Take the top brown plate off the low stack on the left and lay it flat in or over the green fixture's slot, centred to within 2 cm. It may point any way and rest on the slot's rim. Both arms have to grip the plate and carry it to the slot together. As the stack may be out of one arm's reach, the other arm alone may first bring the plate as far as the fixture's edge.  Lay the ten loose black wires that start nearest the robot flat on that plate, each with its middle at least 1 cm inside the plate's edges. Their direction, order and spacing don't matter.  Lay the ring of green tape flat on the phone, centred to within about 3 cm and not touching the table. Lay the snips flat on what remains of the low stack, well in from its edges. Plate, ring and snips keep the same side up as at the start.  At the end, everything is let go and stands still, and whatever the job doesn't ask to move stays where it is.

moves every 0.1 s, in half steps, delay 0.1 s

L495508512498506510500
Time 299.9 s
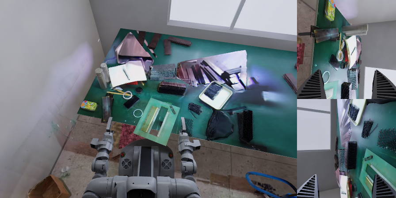C557 R559791386503535594499594465119e522797238 L434794388503538593503407538119e436800234

L490516525495512518500
L490522546492524531488e370530573
L486526560492530539488e280492586
L478528567491532545486
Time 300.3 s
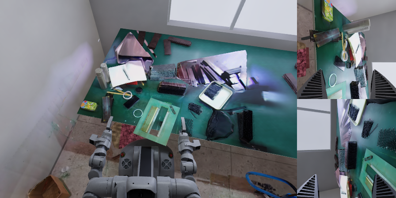C557 R559791386503535594499594465119e522797238 L431799394507543590521411541109e422801243

L474536568488534550491e278408601
L470536569488534553487e333402606
L468532567489534552491
L473532566490534549487
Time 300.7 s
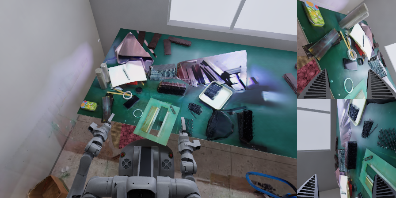C557 R559791386503535594499594465119e522797238 L426807407512554583557428539090e383787262

L473532566491532548491e421386604
L473530566490532546487e430366606
L466532567488532550491
L457540569490528549484
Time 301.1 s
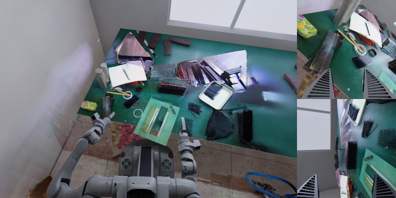C557 R559791386503535594499594465119e522797238 L422818420511567573587458525069e369766285

L450544573491524548488
L447550564496514541485e510474584
L452544561499506533490e517504565
L462560541497500524486
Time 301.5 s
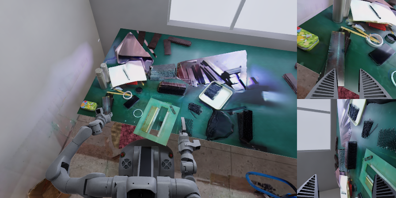C557 R559791386503535594499594465119e522797238 L414832430500573568597484516049e369758301

L468564533497498518491
L476564524496498514491
L482556519496498511495
L491528511500498506500
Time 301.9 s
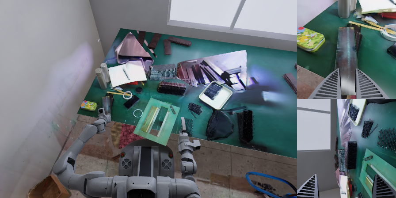C557 R559791386503535594499594465119e522797238 L406847436489575566598499518032e373764308

L500506503
hold
hold
L500502506
L499504508
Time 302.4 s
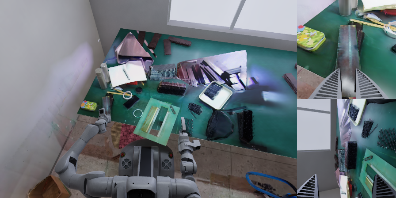C557 R559791386503535594499594465119e522797238 L406848436488574566598500518032e375765310

L501506507
L500506506
L500508506
L500508506
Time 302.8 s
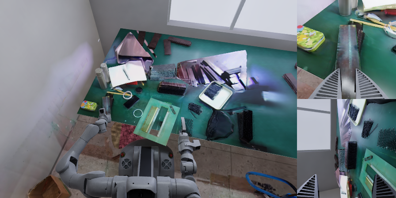C557 R559791386503535594499594465119e522797238 L406849437488574566598500518032e375766310

L500508506
L500508506
L498508504
L500508503
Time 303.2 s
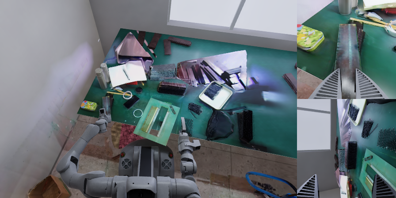C557 R559791386503535594499594465119e522797238 L406851438488575566598500518032e376766311

L498508501
L500500500
L500500500
hold
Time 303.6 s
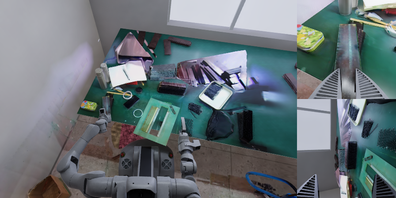C557 R559791386503535594499594465119e522797238 L406851439488574566598500518032e376767311

hold
L502504499
L500504497
L502500499500500500539
L502498499499500498539
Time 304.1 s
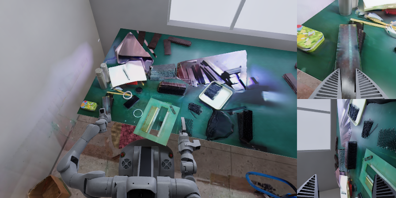C557 R559791386503535594499594465119e522797238 L406851439488574566598500518041e376767311

L501498507499500498521
L496496517
L501500513
L500504506
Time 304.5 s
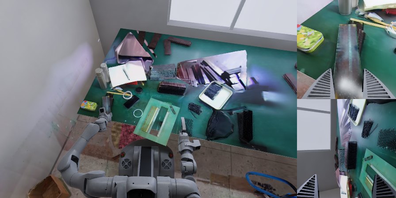C557 R559791386503535594499594465119e522797238 L406851440488575565598499519070e377767312

L500508503
L497506503
L498502501
L498502501
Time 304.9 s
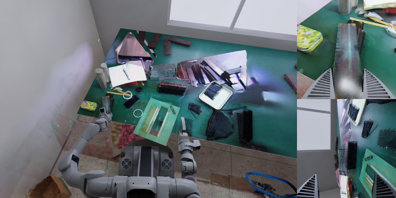C557 R559791386503535594499594465119e522797238 L406852440489575565598499518070e377767313

hold
hold
L498500501
L498498501
hold
hold
hold
hold
hold
L498498501
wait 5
L498498501
hold
hold
hold
hold
R494504511499494498500 L500500500500500500460
R487510522497488497500 L500500500500500500460
R479514540496480495500e602554544 L500500500500500500460
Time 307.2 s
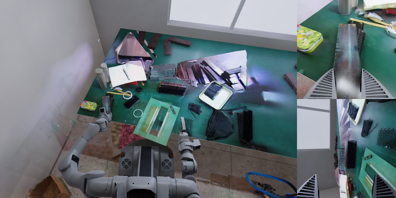C557 R558792388501536593500593464119e526799240 L406852441488575566598499518059e377767313

R475516551495474494500e631558559 L500500500500500500460
R474520562492468491500 L500500500500500500460
R470522572492464491500 L500500500500500500460
R474526576492464488500 L500482500
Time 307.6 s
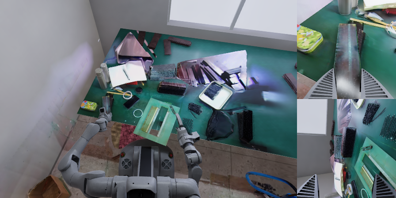C557 R551797398482541589510591460119e551808252 L406852441488575566598499518058e377767313

R475526575492464488500e648484602 L500466500
R472524575492462488500e633468607 L510450496
R471526576492462488500 L515442492
R469522577492462488500 L538454480500504500490
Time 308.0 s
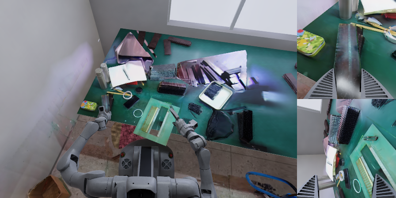C557 R543805413459550576528587459119e581804275 L407842440488574566598499519058e376765313

R468518576492462488500e584436623 L560472469498508501490
R462514575496466483500e573426620 L578494459498510501490
R465516573497468479500 L585504455500510500490
R447508564499472474500 L581512456500508497490e489446520
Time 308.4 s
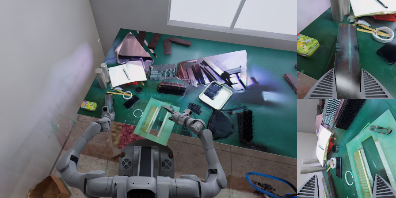C557 R533813424447559561545581461119e592795296 L418839434490575566599501514058e375763313

R438500560502474472500e491448614 L557492471502506499490
R423498549504478468500e483452599 L537472491
R430496548507484465500 L540476494506502500490e500426543
R418496537508486467493 L535460507508502501490
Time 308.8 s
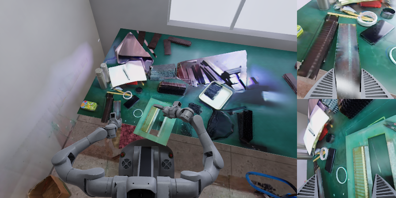C557 R519819433451571550568567470119e590785317 L432846423494577564600501508058e374752319

R409502526507488465493e494424582 L536452514509502498490
R418492531510490462494e495400592 L539466506506502498490
R423476543512490463500 L541476499
R416468547512490465500 L549468502507502499490
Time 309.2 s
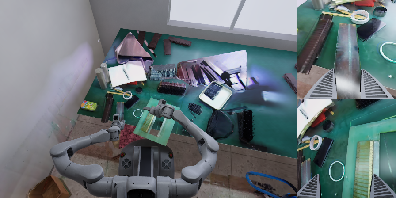C557 R498828434469583547588543480108e583770336 L439847418495577563600502506058e378740329

R411478541512490465500 L556456510510504496490
R405476540512488465495 L569454506510506496490
R399484533509486465495 L574482481504508499490e580430574
R400492531509486465495 L584472487507510499490
